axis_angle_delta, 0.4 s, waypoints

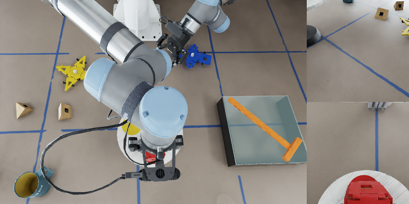R 732 44 224, 0 0 -100, -1 -100 0, 70. L 322 112 88, 45 -55 -71, -78 -63 0, 88. Camera 846 8 819, -41 7 -91, 5 100 5

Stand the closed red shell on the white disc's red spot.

right position: 0.0 0.2 0.2; rotation: 0.37 -0.88 0.31 0.1; gripper: 8.8
left position: 0.0 0.0 0.0
